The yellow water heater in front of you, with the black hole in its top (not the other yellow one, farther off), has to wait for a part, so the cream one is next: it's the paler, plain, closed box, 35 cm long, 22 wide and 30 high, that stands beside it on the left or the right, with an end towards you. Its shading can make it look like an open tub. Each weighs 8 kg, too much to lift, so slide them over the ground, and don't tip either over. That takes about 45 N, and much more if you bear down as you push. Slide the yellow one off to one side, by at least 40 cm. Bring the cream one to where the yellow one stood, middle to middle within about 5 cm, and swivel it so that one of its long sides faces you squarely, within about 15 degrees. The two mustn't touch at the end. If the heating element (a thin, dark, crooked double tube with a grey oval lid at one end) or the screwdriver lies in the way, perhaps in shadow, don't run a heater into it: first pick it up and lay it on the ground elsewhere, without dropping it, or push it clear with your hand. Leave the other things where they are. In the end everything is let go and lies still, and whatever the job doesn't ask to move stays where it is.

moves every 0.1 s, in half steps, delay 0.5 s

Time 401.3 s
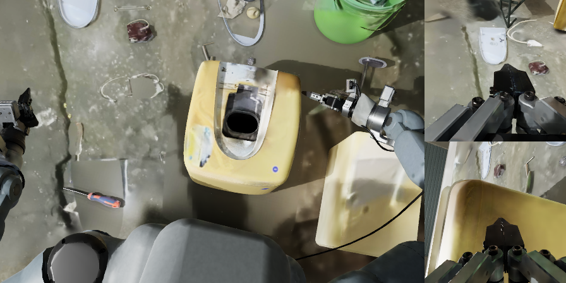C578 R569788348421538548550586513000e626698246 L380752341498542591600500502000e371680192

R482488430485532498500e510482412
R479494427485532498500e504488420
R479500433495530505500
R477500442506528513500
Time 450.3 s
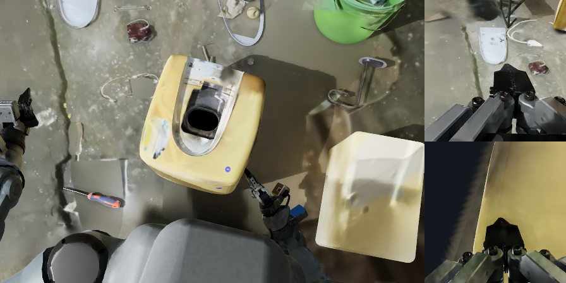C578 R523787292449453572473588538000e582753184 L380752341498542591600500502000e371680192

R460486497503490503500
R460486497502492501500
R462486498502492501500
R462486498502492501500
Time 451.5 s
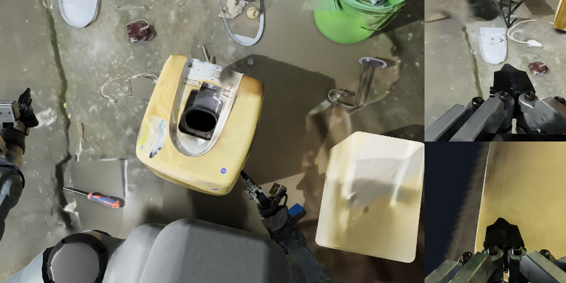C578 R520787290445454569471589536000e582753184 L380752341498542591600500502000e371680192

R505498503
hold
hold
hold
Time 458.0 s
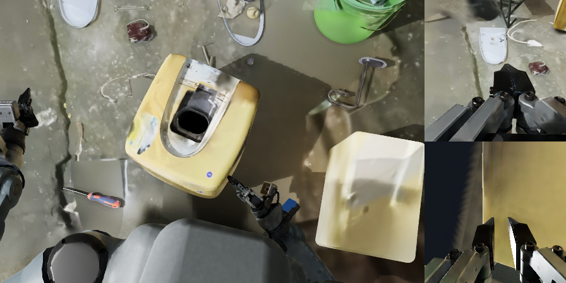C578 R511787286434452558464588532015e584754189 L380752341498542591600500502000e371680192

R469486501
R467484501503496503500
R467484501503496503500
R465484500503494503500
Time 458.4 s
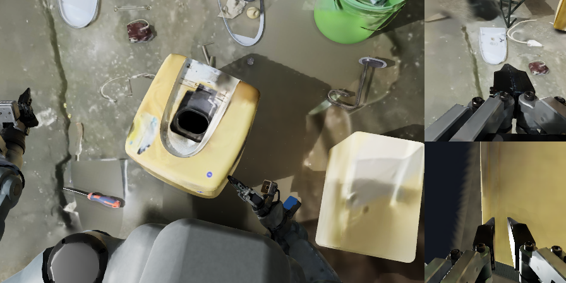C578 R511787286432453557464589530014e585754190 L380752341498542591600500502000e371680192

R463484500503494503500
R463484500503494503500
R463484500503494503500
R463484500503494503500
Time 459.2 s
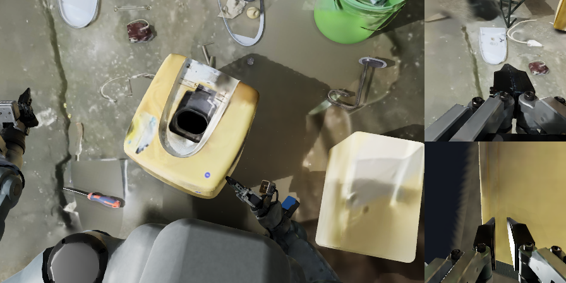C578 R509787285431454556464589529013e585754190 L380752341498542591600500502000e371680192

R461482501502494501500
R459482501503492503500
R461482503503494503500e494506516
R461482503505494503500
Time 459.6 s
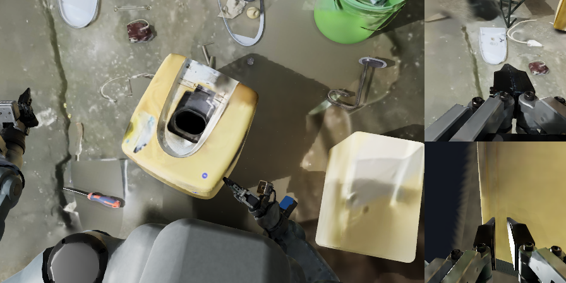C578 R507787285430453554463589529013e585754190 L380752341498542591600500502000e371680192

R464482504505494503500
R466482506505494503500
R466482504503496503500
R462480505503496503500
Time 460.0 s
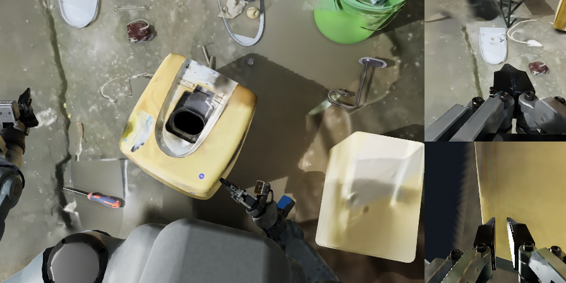C578 R505787284429454553463589527013e585754191 L380752341498542591600500502000e371680192

R462480505503494503500
R462480505503494503500
R462480505503494503500
R462480505503496503500
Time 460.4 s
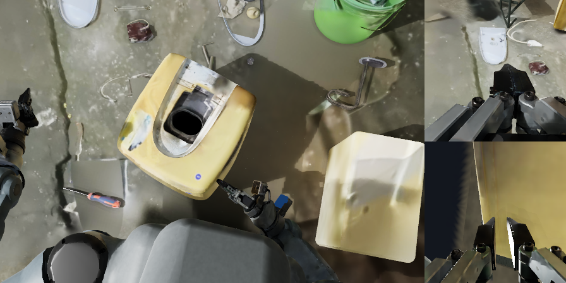C578 R503787283428453551462589527013e585754192 L380752341498542591600500502000e371680192

R462480507505496503500
R462478507505496503500
R462478507503494503500
R465478508503496503500
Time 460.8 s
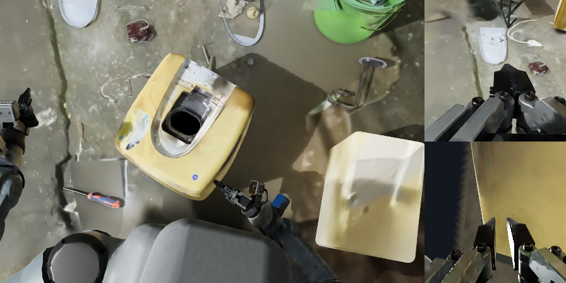C578 R501787283427454550462589526013e585755193 L380752341498542591600500502000e371680192

R465478508505496503500
R465478510505496503500
R465478510
R467478509502498501500
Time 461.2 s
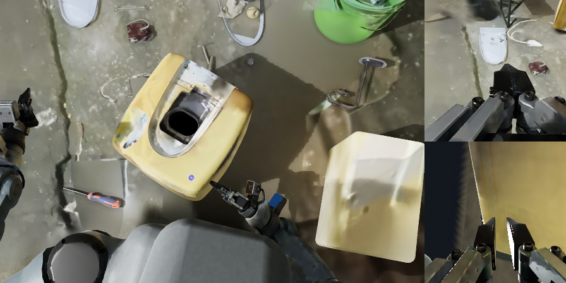C578 R498787282425454548461589525013e584755193 L380752341498542591600500502000e371680192

R468476511
R470476511500500500500
R474476512e504498501
R477474513502502499500e505498503
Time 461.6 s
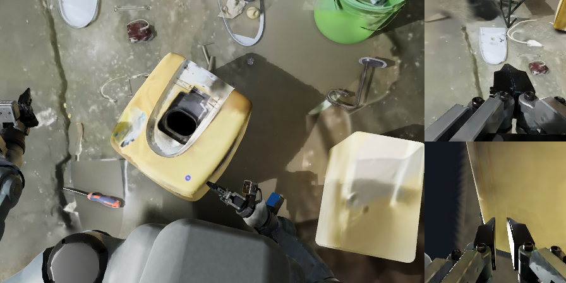C578 R495787281424454546461589524013e584755194 L380752341498542591600500502000e371680192

R477474513502500499500
R474474512502500499500
R475474513502502499500
R477474513
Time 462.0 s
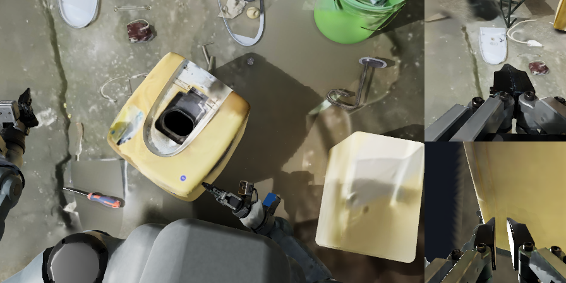C578 R492787281423456546462590522013e584755193 L380752341498542591600500502000e371680192

R486478510502502501500
R492484509
R496488507501500502500
R497492505
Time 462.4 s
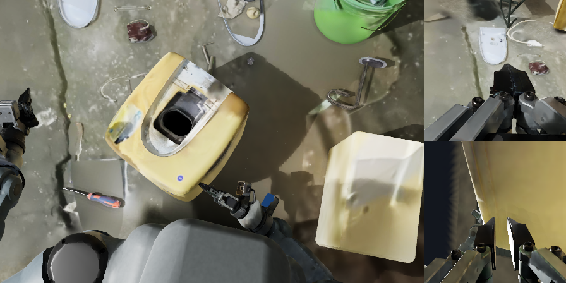C578 R490787281421460547465592521013e585754192 L380752341498542591600500502000e371680192

R501496502500500500500
hold
R499496502
R499496502
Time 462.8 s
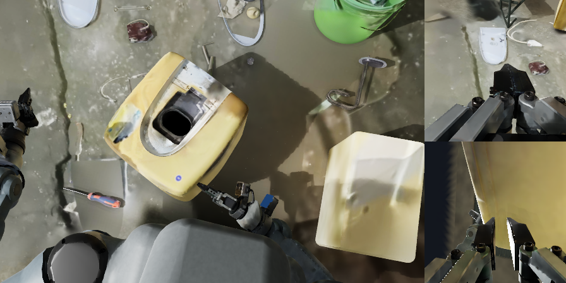C578 R489787280421461547467592520014e586754191 L380752341498542591600500502000e371680192

R499498502
R499498502
R499496502
R499496502
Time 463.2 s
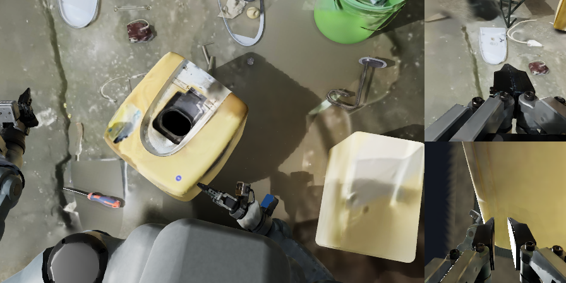C578 R489787280421461547467592520015e586754191 L380752341498542591600500502000e371680192

R499498502
R499498502
R499496502
R499496502
R499498502
R499498502
R499496502
R527498515501510502500
R557500525502520501500
R568504526502524499500
R557508533500522500500
R549504546501520502500
R545502554502522501500
R542502559502522501500
R540502561502520501500
R540502561502520501500
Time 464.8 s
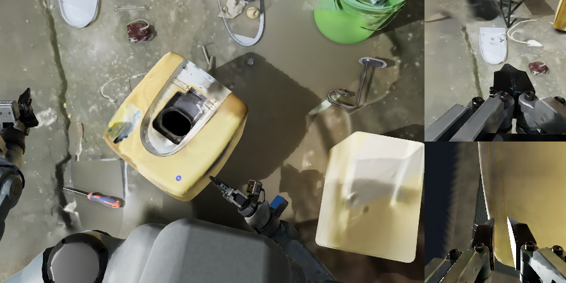C578 R500787286428460557469592525015e586753189 L380752341498542591600500502000e371680192

R539502564502522501500
R535502565502524501500
R530502562502524501500
R528502563502522501500
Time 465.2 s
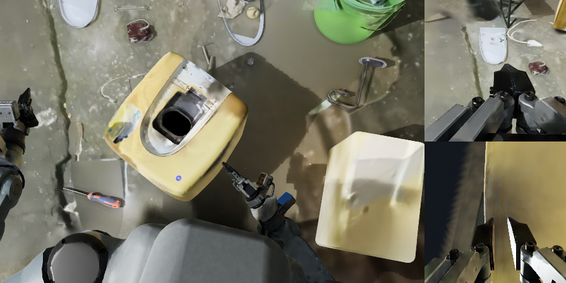C578 R509787297438458567472591531015e583755190 L380752341498542591600500502000e371680192

R529502566502522501500
R531502570502524501500
R526502563501522502500
R522502554501518502500
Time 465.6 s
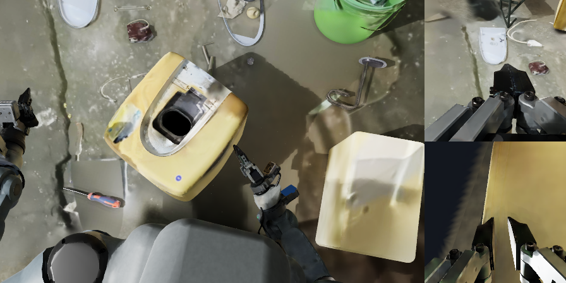C578 R517788310450456575477590537015e578757194 L380752341498542591600500502000e371680192

R519502544501516502500
R514502535500512500500
R510502526500510500500
R510502522500508500500
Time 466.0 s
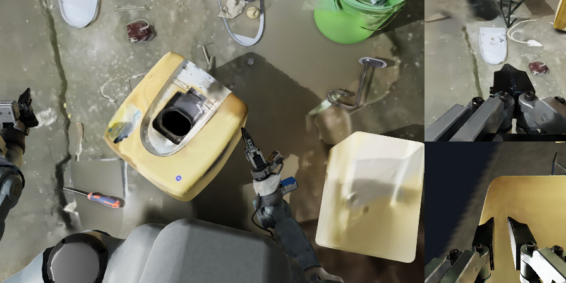C578 R523788323463454581482589542015e572761199 L380752341498542591600500502000e371680192

R496500514
R487498506500498500500e508500514
R482498503e513498515
R484498501
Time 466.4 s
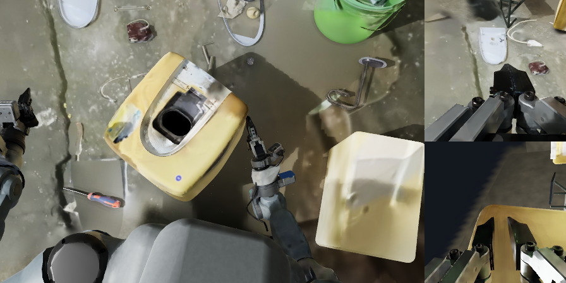C578 R527788331472454584486589544015e567762204 L380752341498542591600500502000e371680192

R484498501502496499500
R484498501
R486500502
R489500499
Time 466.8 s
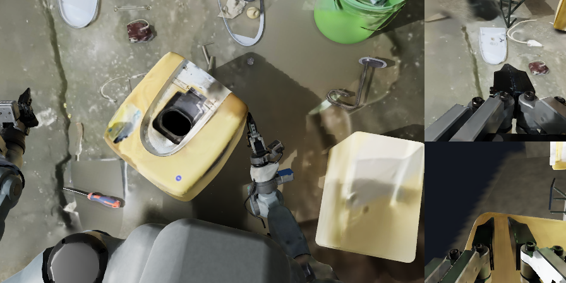C578 R527788334474454585486589544015e566762206 L380752341498542591600500502000e371680192

R491500498
R491500498
R491500498
R491500498
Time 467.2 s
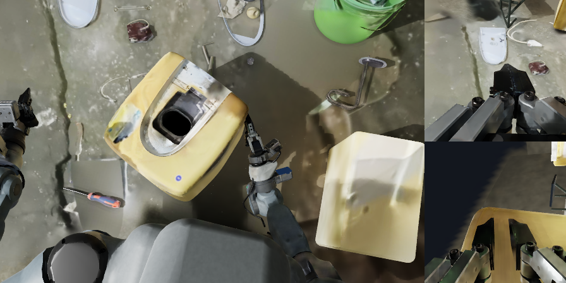C578 R525788334473453584486588545015e567762207 L380752341498542591600500502000e371680192

R491500498
R494500500
R494500500
R494500500
R494500500
R494500500
R494500500
R484492502500494500500
R474484503502488501500
R470482504502490501500
R468480503504492501500
R464480504504492501500
R462478505504492501500
R461476503504492501500e509498516
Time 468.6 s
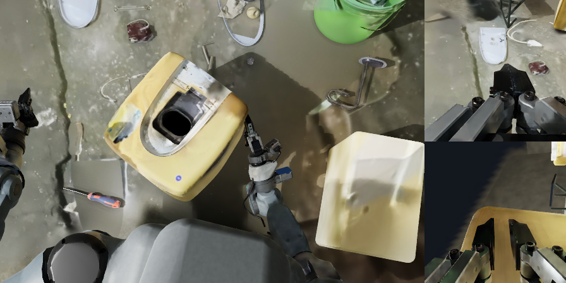C578 R525788334472453584485589544015e567762207 L380752341498542591600500502000e371680192

R459476501504492501500e509498518
R457476504506490500500
R458476506507488502500
R500500500500500500500
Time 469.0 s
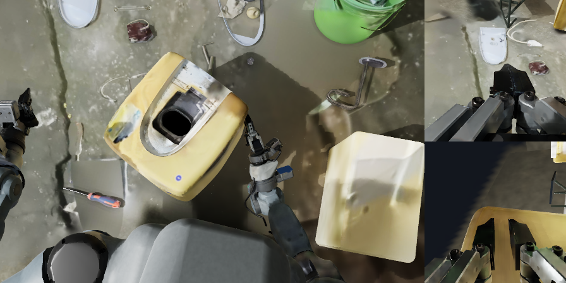C578 R525788334471454584485589544014e568762208 L380752341498542591600500502000e371680192

R500500500500500500500
R497496490
R499498490
R498498492
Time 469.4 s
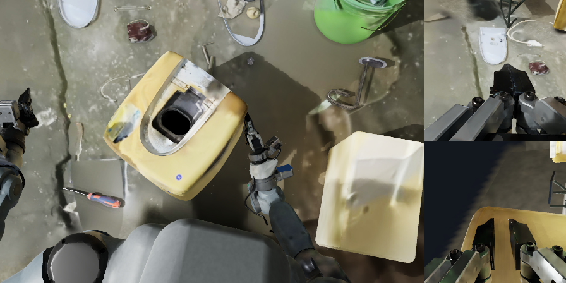C578 R524788335470454584485589543015e570762210 L380752341498542591600500502000e371680192

hold
hold
R489492497502496501500
R477486498503494503500
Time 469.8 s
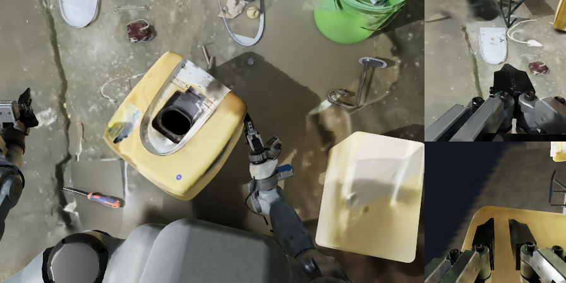C578 R524788335470454584485589543015e570762210 L380752341498542591600500502000e371680192

R473486499503494503500
R471484500504494501500
R468482499504494501500
R466480499505492503500
R465480500505492503500
R461480501505492503500
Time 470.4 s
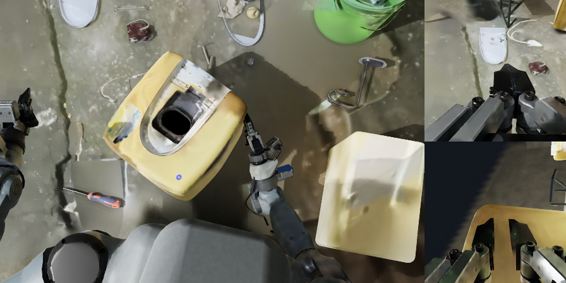C578 R524787335470454583484589543015e571762209 L380752341498542591600500502000e371680192

R460478505504492501500e503498518
R460478507504490501500e504498522
R459478508504488501500
R460478507505490503500
R459478508505490503500
R458478512505488503500
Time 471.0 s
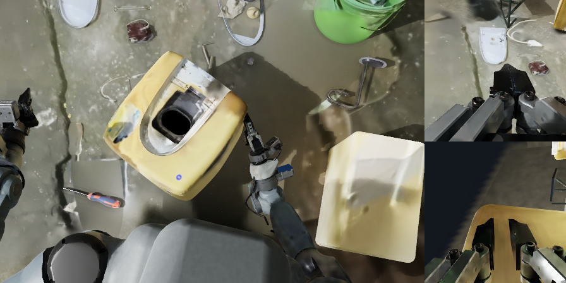C578 R524787335470453583484589544015e571761210 L380752341498542591600500502000e371680192

R456478515505488503500
R456478515504488501500
R454478515504488501500
R455478517504488501500
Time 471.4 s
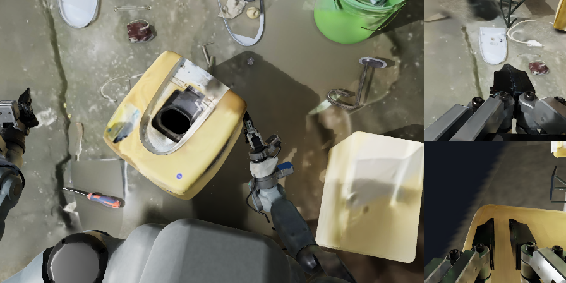C578 R524787336468454583484589543015e572761212 L380752341498542591600500502000e371680192

R453478518505488503500
R453478518505488503500
R453478518504488501500e498496536
R453478518504488501500e500496535
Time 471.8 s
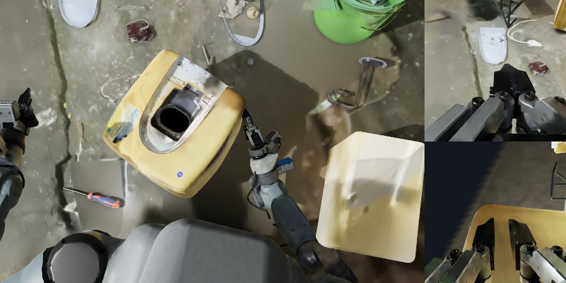C578 R523787339465454582482589543015e572761215 L380752341498542591600500502000e371680192

R452478516504486501500
R454478513505488503500
R452476516505490503500
R451476518505492503500
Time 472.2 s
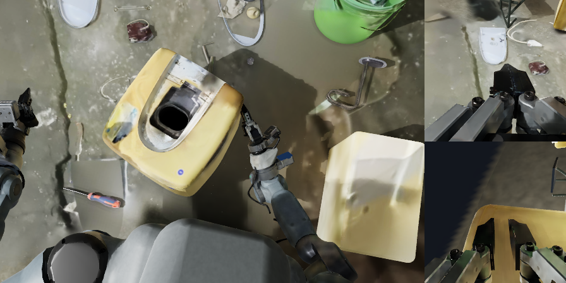C578 R521787342463454580480589542015e572761219 L380752341498542591600500502000e371680192

R451476516505492503500
R452476516502492501500
R452476516502492501500
R451476516505492503500
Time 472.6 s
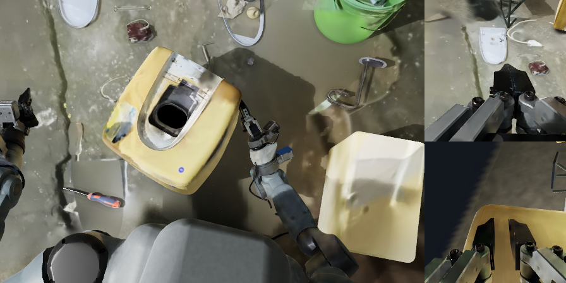C578 R520787345460454579479589542015e572760224 L380752341498542591600500502000e371680192

R451476516505492503500
R451476516505492503500
R500500500500500500500
R500500500500500500500
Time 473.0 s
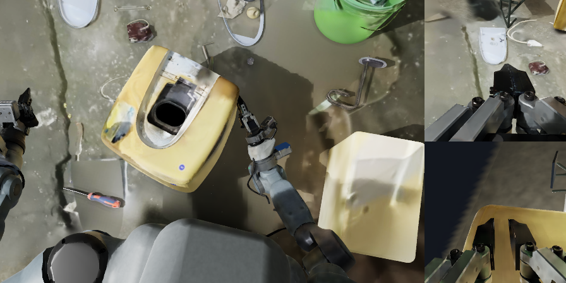C578 R518787348460454579480589541014e570760227 L380752341498542591600500502000e371680192

R500498494
R502498493
R501498496e503500495
hold
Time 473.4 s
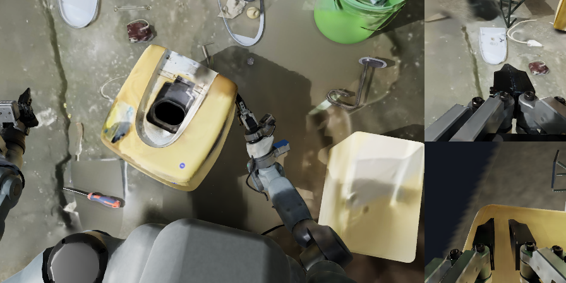C578 R517787350459453579479588542015e569760229 L380752341498542591600500502000e371680192

hold
R507504510
R513508523499502502500
R494502523498500501500
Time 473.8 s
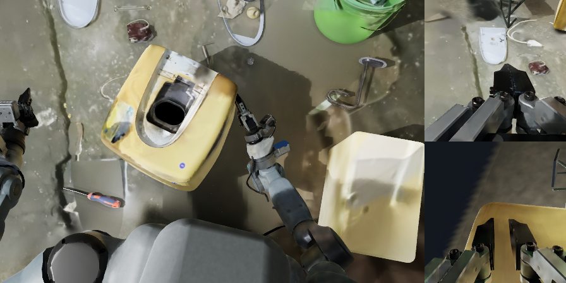C578 R517787349459453578479588542015e570760228 L380752341498542591600500502000e371680192

R477488515502498501500
R471484508
R467482507502494501500
R464480506502494501500
R462478507502494501500
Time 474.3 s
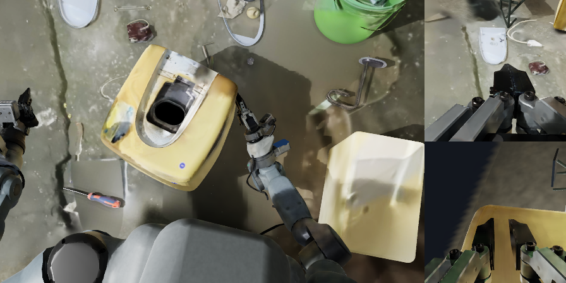C578 R517788350459453578478588541015e568760230 L380752341498542591600500502000e371680192

R462478505502492501500
R461478503504492501500
R459476503504492501500
R458476506504492501500
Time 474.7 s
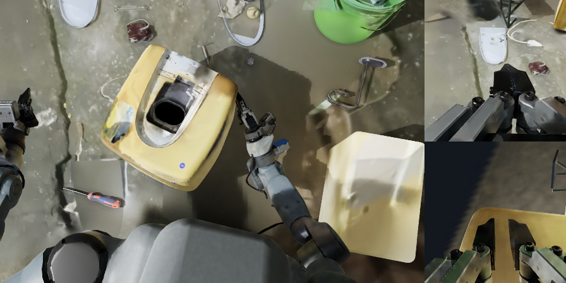C578 R517788351460453579478588541014e568760231 L380752341498542591600500502000e371680192

R458476506505492503500e496494522
R457476508505492503500e495494524
R455476509504492501500
R455476509504494501500
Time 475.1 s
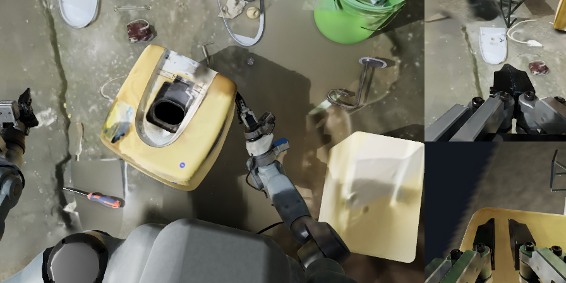C578 R517788352459454579478589541014e568759231 L380752341498542591600500502000e371680192

R455476509505494503500
R453476511505492503500
R453476511503492503500
R452476514503492503500
R452476514503492503500
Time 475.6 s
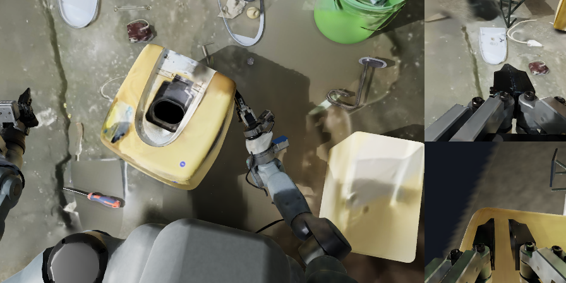C578 R516788353459454578479589541014e568759234 L380752341498542591600500502000e371680192

R450476514502492501500
R451474512502490501500
R449474512502490501500
R450474514502488501500
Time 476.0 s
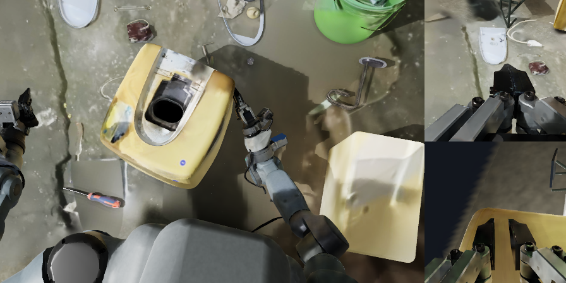C578 R515788355459454578479589541014e567758236 L380752341498542591600500502000e371680192

R449474512502488501500e497492526
R449474512502488499500
R449476510502488499500
R454476505502490501500
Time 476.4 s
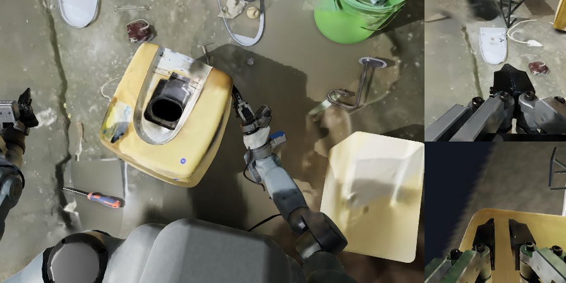C578 R514788357458455579478589540014e566758238 L380752341498542591600500502000e371680192

R455476503502490501500
R466480504502492501500
R476484503502494501500
R482486501502496501500
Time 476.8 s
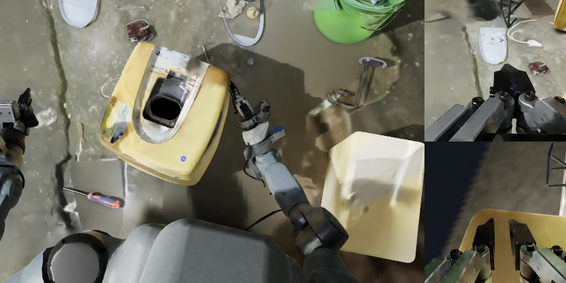C578 R512787360455457578478590538015e567757240 L380752341498542591600500502000e371680192

R486488502502498501500
R492490502
R497494503501500502500
R501496502
